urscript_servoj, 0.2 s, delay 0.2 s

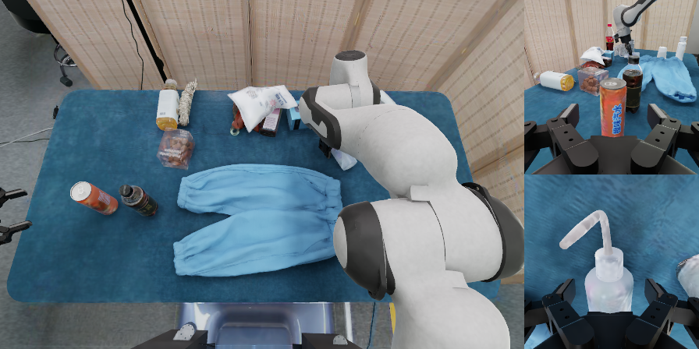R joints 7 49 -7 -81 -3 114 -70, 652 -266 27, -28 -15 -95, 46 -89 0, 80. L joints 51 36 14 -104 -57 74 106, 397 566 172, 43 -87 -24, -90 -44 0, 78. Camera 229 -20 847, 37 0 -93, 2 -100 0
servoj([0.1164, 0.8581, -0.1235, -1.4217, -0.0501, 1.9891, -1.2142]) # right
rq_move(15) # right
servoj([0.8977, 0.6362, 0.2402, -1.8078, -0.9999, 1.2860, 1.8515]) # left
rq_move(21) # left

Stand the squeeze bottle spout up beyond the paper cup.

servoj([0.1171, 0.8545, -0.1224, -1.4283, -0.0521, 1.9901, -1.2187]) # right
rq_move(135) # right
rq_move(20) # left
